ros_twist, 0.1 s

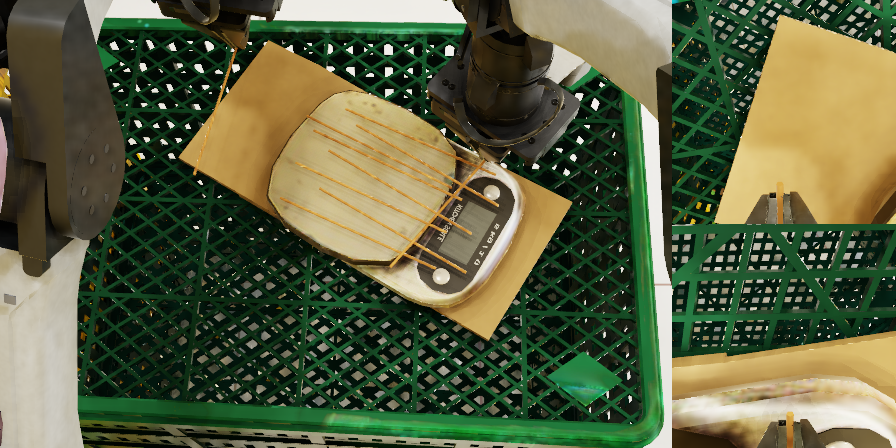R 348 -86 56, -2 0 -100, -63 -77 2, 2. L 439 133 96, -1 0 -100, -21 -98 0, 2. Camera -1 -7 737, 38 7 -92, 3 -100 -6

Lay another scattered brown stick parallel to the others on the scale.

right_twist: {linear: {x: -0.075, y: -0.102, z: 0.060}, angular: {x: -0.01, y: -0.01, z: 0.54}}
right_gripper: {position: 0.001}
left_twist: {linear: {x: -0.043, y: -0.039, z: -0.003}, angular: {x: 0.00, y: -0.01, z: 0.80}}
left_gripper: {position: 0.001}
